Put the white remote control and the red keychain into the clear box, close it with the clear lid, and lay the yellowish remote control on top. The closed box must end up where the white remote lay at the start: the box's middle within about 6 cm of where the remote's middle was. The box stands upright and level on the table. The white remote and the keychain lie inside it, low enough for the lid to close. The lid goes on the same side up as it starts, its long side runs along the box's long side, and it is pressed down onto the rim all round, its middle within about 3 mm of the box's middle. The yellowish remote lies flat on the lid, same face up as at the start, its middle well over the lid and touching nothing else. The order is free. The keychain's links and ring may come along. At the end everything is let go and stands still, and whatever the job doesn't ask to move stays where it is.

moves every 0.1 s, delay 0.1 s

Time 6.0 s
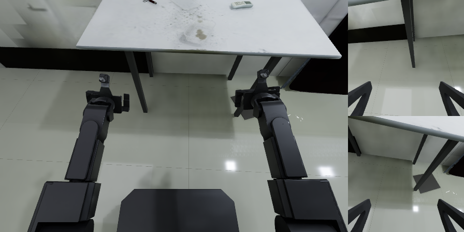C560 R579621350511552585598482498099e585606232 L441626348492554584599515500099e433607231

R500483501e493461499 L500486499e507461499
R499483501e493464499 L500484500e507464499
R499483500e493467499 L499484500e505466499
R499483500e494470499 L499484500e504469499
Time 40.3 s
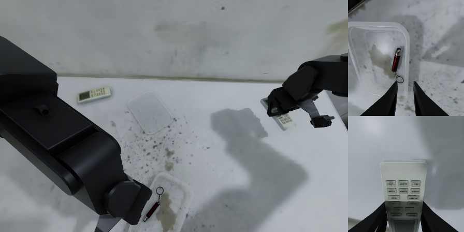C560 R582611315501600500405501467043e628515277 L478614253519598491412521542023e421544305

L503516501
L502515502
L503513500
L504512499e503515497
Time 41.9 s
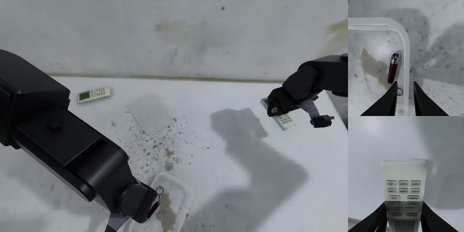C560 R582611315501600500405501467043e628515277 L480623253519598490412521543023e421551303

L501501501
hold
hold
hold
L501500500500501500476
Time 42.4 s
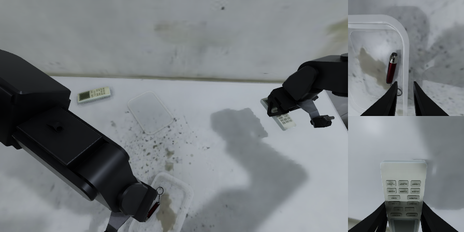C560 R582611315501600500405501467043e628515277 L480623253519598491412521543023e422551303

L501500500500501500476
L500500500500500500489
hold
hold
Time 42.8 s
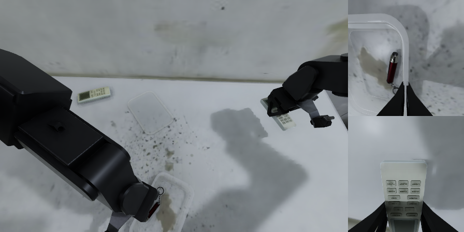C560 R582611315501600500405501467043e628515277 L480623253519598491412521543002e422551303

hold
L499496500
L499492500
L501485501
L502480500
L514483509500496498498
L522488520501493498498
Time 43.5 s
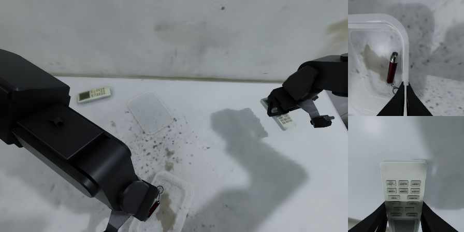C560 R582611315501600500405501467043e628515277 L481620254518598490411520541002e422550303

L530494528502491498498e517486511
L529498529501490500498e521484513
L527499536503491501498
L517500522501493501498
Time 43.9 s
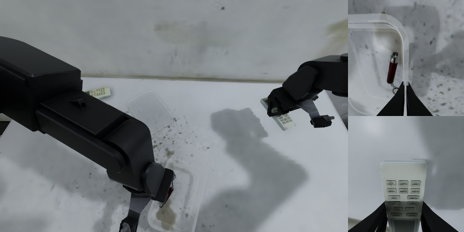C560 R582611315501600500405501467043e628515277 L491618262520598493407521531002e427547306

L519499521501493500498
L523497522499491500498e515490507
L529497531501489499498e519489508
L518497525503494500498
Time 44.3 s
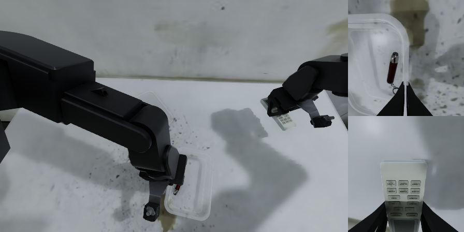C560 R582611315501600500405501467043e628515277 L499618270520598494404521519002e431546308

L518498522501493500498
L522498522499492500498
L530497530501490499498
L520497521501493500498
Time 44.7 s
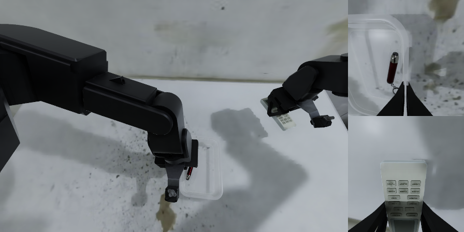C560 R582611315501600500405501467043e628515277 L507618278521598497403521509002e437545310

L519497522501493500498
L522497524500491500498
L530496532502489499498
L520496522501493500498
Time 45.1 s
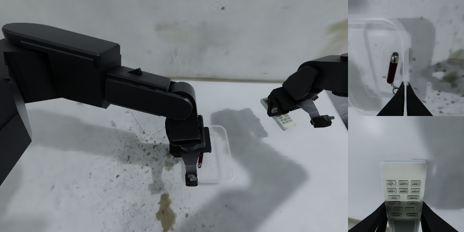C560 R582611315501600500405501467043e628515277 L515619287521598500402521498002e442545311

L519496521500493500498
L522496524500491500498
L529495531501489499498
L520495521501493500498
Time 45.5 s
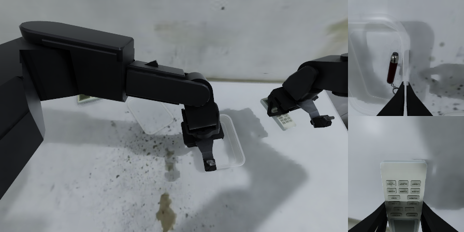C560 R582611315501600500405501467043e628515277 L524619295520598502403521487002e449544311

L518496522501493500498
L522496522499492500498
L525495525500491500498
L519495519501493499498
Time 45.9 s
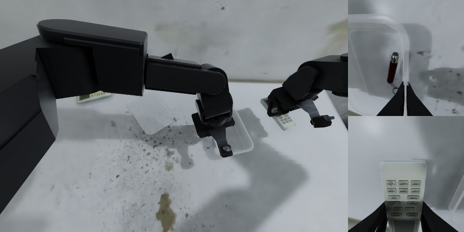C560 R582611315501600500405501467043e628515277 L531619303519598505405520477002e456544312

L514498516500494499498
L511500513500495500498
L513500511500496500498
L509498504
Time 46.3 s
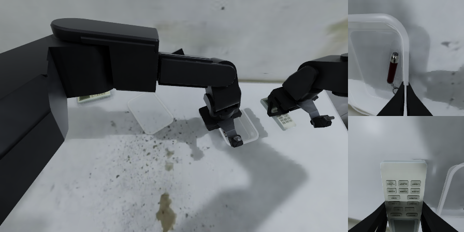C560 R582611315501600500405501467043e628515277 L537620309519598507407520470002e461543312

L504501502
L502504500e499508498
L501506500e500509498
L502507498
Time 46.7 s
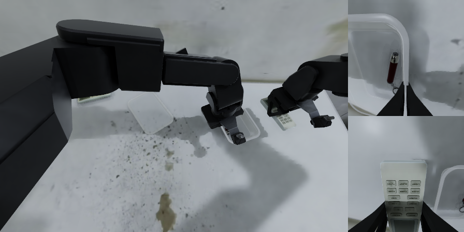C560 R582611315501600500405501467043e628515277 L538620310519598508407521469002e462544311

L501504499
L501504499
L501506499
L502504498
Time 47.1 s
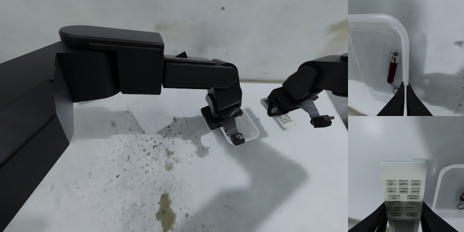C560 R582611315501600500405501467043e628515277 L538622310520598507407521468002e462546311

L501502497
L502500498
L501500498
L501500498
L501500498
L501500498
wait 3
L500500499500500500523
L500500499500500500523
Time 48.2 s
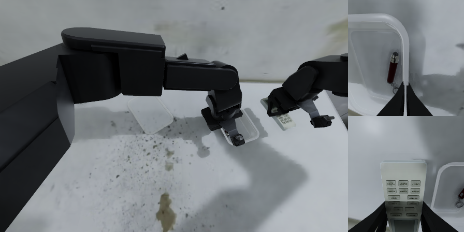C560 R582611315501600500405501467043e628515277 L539623310520598507407521469005e463546311

L500500499500500500517
hold
hold
hold
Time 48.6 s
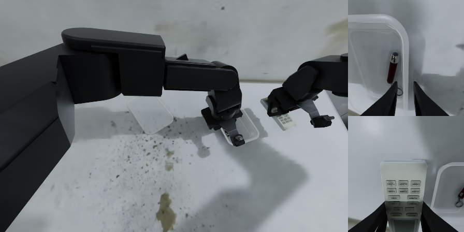C560 R582611315501600500405501467043e628515277 L539623310520598507407521468023e463546311

hold
L499493499
L498486499
R499500500 L493474498
R498500500e506512494 L488465500
R482500500e499517503 L470468510502498497500
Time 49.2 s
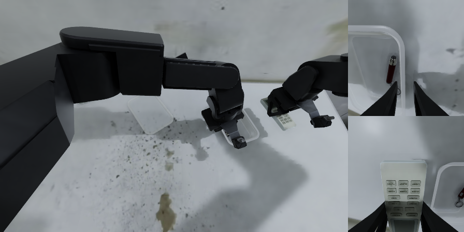C560 R582611315502600500406502467043e627515278 L537619307518598506407519469023e460545311

R465502499 L456479513502495496500
R443502495498498502490 L439490511501493497526
R423501495498496503490 L434493508501493496526
R435501495499495503490 L432494509502494496515e423504480
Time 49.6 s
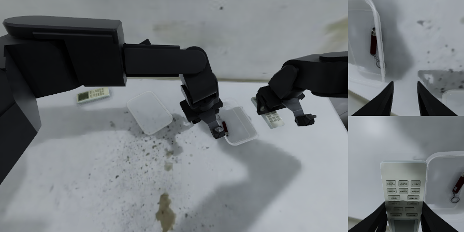C560 R570611317504600501404504472043e623520283 L519613312521597510410523463041e441542310

R455501493499496503490 L431495509502493496500e425504473
R483502494 L433496505501493495500
R492502495 L431495508502493496500
R494501495 L433495509502492496500
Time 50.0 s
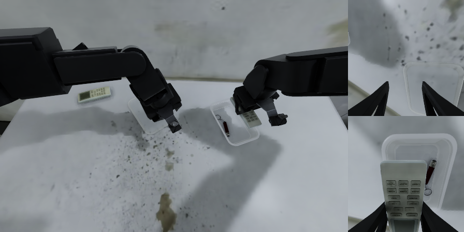C560 R556611317502600502405502469043e614524292 L492613316525596514415529455049e413542301

R495501495 L435496509503493497500
R494501495 L448503505501494498500
R495500496 L461509503501495498500
R497500498 L481512500
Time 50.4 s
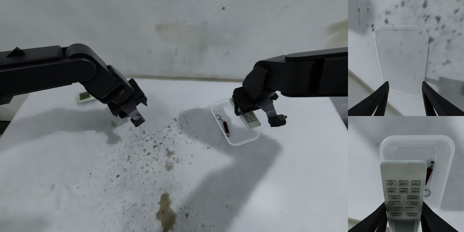C560 R556611316501600501405502469043e614524292 L470614321528594519421534449049e394538289

L489513497
L494506500
L495501502
L495499503
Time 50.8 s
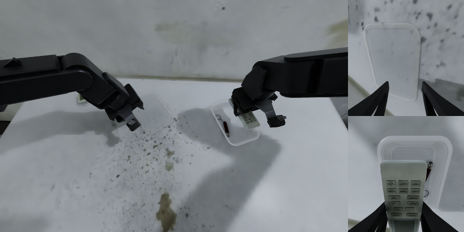C560 R555612315501600501405501468043e614524292 L468617319529594519422535449049e392539287

L495499503
L495499503
L495499503
L495499503
L495499503
L497499502
L499499501
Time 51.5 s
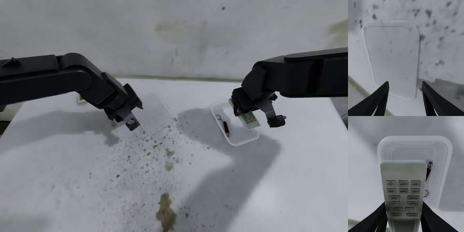C560 R555612315501600501405501468043e614525292 L467617320529594519422535448049e392539286

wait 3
R499504500
R498509500
R498517499
R498521502500499499490
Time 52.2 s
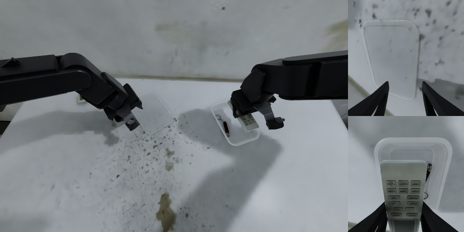C560 R554614314500600500405500468043e613526292 L467617320529594519422535448049e392539286

R501517504
R503514507
R504513507
R504514506
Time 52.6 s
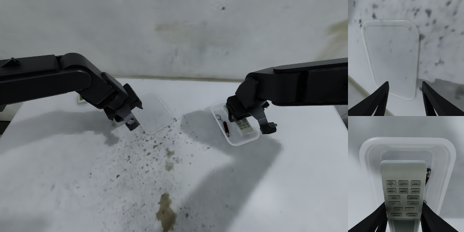C560 R553619314499600500406499467043e612530293 L467617320529594519422535448049e392539286

R504512506
R504510507
R504507506
R504507505
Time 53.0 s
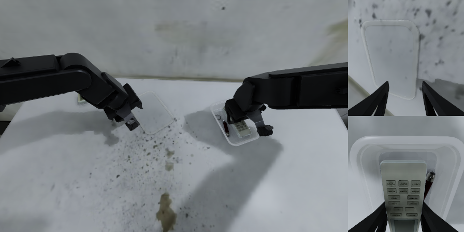C560 R553623314499600499405499467043e611532294 L467617320529594519422535448049e392539286

R504508506
R504509506
R504507505
R503503506
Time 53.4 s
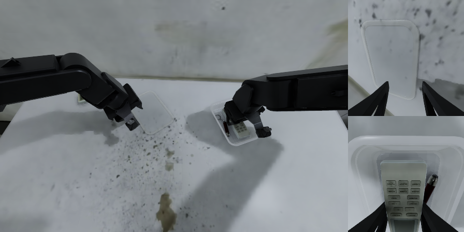C560 R553625314499600499405499467043e611534294 L467617320529594519422535448049e392539286

R503502506
R503501507
R504501506
R504501507
R503501504
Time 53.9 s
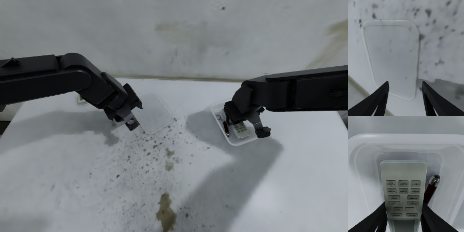C560 R553626314500600500405500467043e610534294 L467617320529594519422535448049e392539286

R501500503
hold
hold
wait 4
R501499501500500500514
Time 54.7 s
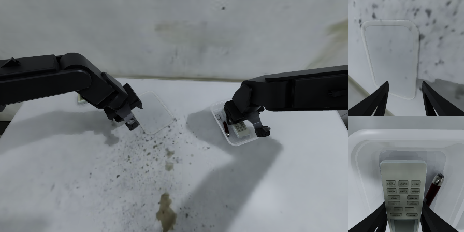C560 R554626315501600500405501467043e610534294 L467617320529594519422535448049e392539286

R500499501500500500508
R500499501500500500508
hold
hold
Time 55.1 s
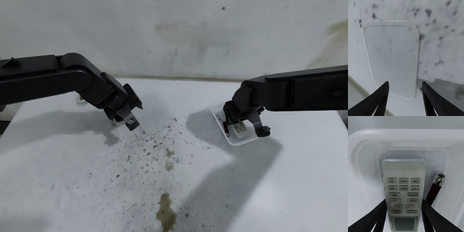C560 R554626315501600500405501467050e610534294 L467617320529594519422535448049e392539286

hold
R500493500
R500486500
R498472501
R496459501
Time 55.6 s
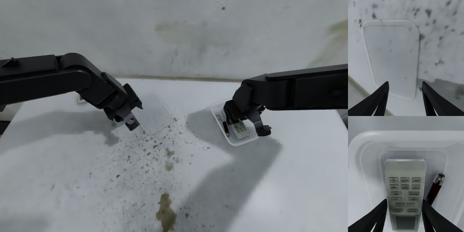C560 R554624315502600500405502468050e610533294 L467617320529594519422535448049e392539286

R481464503499498504500
R469474506498497506500
R451487512497494508500
R436492519497493509500
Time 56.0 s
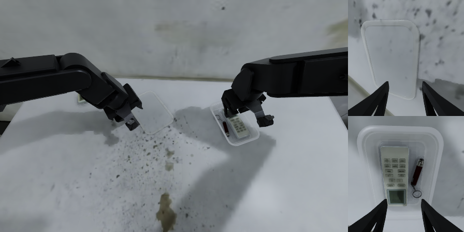C560 R546614317498600497407497464050e607528297 L467617320529594519422535448049e392539286

R434495524497494509500
R435498522495495509500
R437502520494496508500
R437504519494496508500
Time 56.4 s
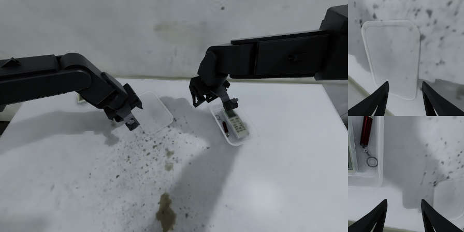C560 R520612325486599492413484454050e590530306 L467617320529594519422535448049e392539286

R438504519495496509500
R440504520495496509500
R454510515495498506500
R467516513496500504500
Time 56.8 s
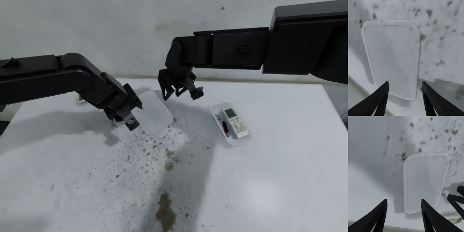C560 R495612333476596485421471446050e572535311 L467617320529594519422535448049e392539286

R486517506496502502500
R498516503497503501500
R501508500
R501504499
